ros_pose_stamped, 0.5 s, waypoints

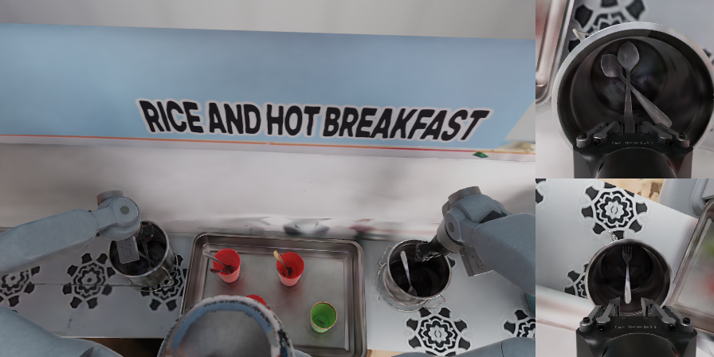R 349 -396 201, 10 4 -99, -28 96 1, 31. L 411 337 81, 20 7 -98, -32 95 0, 13. Camera -30 -46 1232, 49 3 -87, 4 -100 -1
right_pose: {position: {x: 0.3489, y: -0.3959, z: 0.2008}, orientation: {x: -0.141, y: 0.989, z: 0.010, w: 0.054}}
right_gripper: {position: 0.0312}
left_pose: {position: {x: 0.4112, y: 0.3369, z: 0.0809}, orientation: {x: -0.159, y: 0.982, z: 0.019, w: 0.105}}
left_gripper: {position: 0.0128}

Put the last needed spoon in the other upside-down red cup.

right_pose: {position: {x: 0.3487, y: -0.3975, z: 0.1996}, orientation: {x: -0.140, y: 0.989, z: 0.008, w: 0.054}}
right_gripper: {position: 0.0313}
left_pose: {position: {x: 0.3992, y: 0.3142, z: 0.2671}, orientation: {x: -0.082, y: 0.988, z: 0.011, w: 0.133}}
left_gripper: {position: 0.0000}
